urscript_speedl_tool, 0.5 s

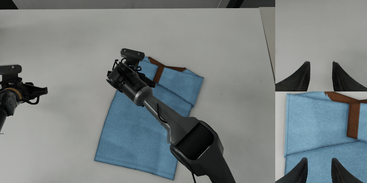R -9 800 327, 16 93 34, 96 -6 -28, 30. L -374 758 280, -13 84 53, 99 8 11, 29. Camera 891, 0 94 33, 100 0 0

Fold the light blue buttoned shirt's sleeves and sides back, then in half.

speedl(in_tool([-0.073, -0.072, 0.023, 0.08, -0.10, 0.07]), a=5) # right
rq_move(180) # right
speedl(in_tool([-0.004, -0.002, 0.000, 0.01, -0.01, -0.01]), a=5) # left
rq_move(179) # left
